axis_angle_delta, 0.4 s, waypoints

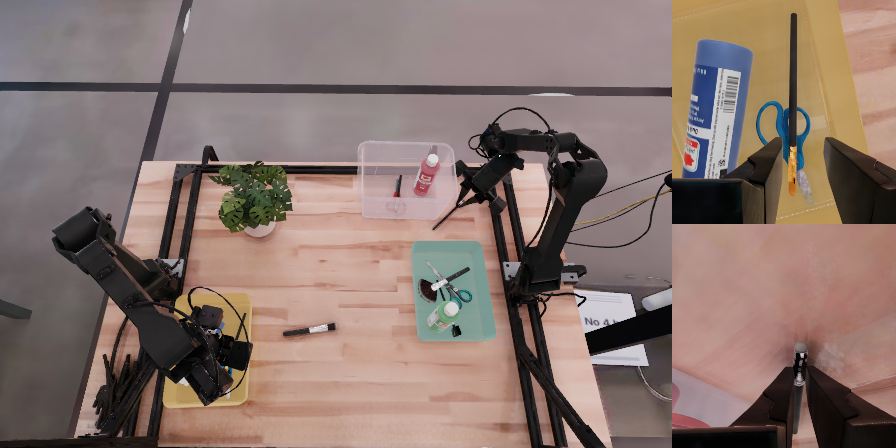R 257 -332 14, -26 46 -85, -72 -68 -15, 6. L -160 272 119, 17 -8 -98, -21 -98 5, 22. Camera -296 18 1035, 43 0 -90, 1 -100 0

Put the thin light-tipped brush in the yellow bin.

right position: -0.1 -0.3 0.7; rotation: 0.01 0.03 -1.00 0.4; gripper: 0.0
left position: 0.0 0.0 0.0; gripper: 2.3
